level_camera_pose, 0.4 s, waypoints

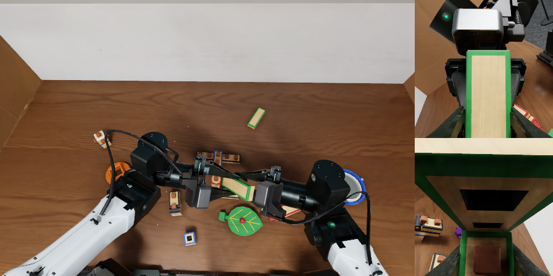R 64 518 173, -94 14 30, 18 -54 82, 31. L 45 481 152, 98 9 -16, -18 54 -82, 31. Camera 754, -2 87 49, 100 2 0
R516629293406514530518446582031 L511620288598509484482554418031

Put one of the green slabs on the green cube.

R514624290403510522512439578000 L513623288598512486482550416000
